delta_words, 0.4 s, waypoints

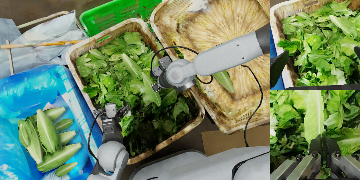R 99 954 309, -17 98 10, 84 9 54, 7. L -104 895 239, -11 61 79, 99 1 13, 100. Camera 1378, 0 95 30, 100 0 0

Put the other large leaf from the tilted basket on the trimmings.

R left 17 down 65 near 2 tipnear 5 tipright 2 close 7
